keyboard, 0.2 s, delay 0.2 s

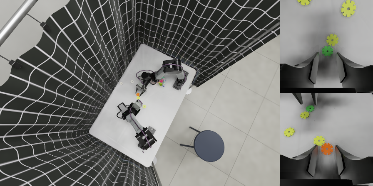R -4 1363 279, -57 28 -77, -80 2 60, 44. L -49 1351 120, 33 87 37, 75 -1 -66, 44. Camera 1385, 1 98 21, 100 -1 0

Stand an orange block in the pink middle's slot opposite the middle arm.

R> d1 f3 w1 l1
